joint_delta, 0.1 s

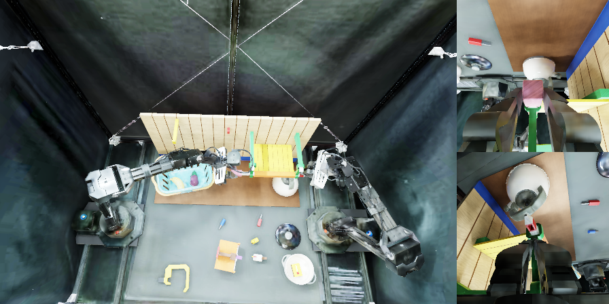R joints -68 -37 37 21 72 129, 191 -306 229, 15 41 -90, -94 34 0, 0. L joints 28 11 2 -30 40 44, 191 -32 197, 0 -69 -73, 100 0 0, 22. Camera -216 12 1228, 44 -1 -90, 2 -100 2

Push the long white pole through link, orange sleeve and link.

L490526465506506481478
